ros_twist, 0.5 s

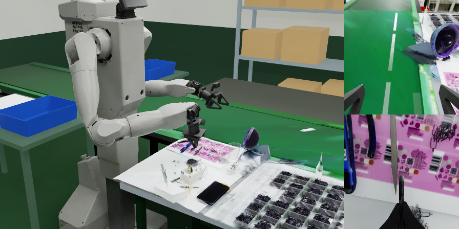R 461 80 65, -4 26 -97, 99 15 0, 5. L 428 439 173, 94 0 -35, 0 -100 -2, 89. Camera 1367 -1445 880, -53 77 -34, 82 57 0

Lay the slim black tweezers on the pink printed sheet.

right_twist: {linear: {x: -0.005, y: 0.107, z: -0.032}, angular: {x: -0.01, y: 0.00, z: 0.02}}
right_gripper: {position: 0.000}
left_twist: {linear: {x: 0.000, y: 0.000, z: 0.000}, angular: {x: 0.00, y: 0.00, z: 0.00}}
left_gripper: {position: 0.089}
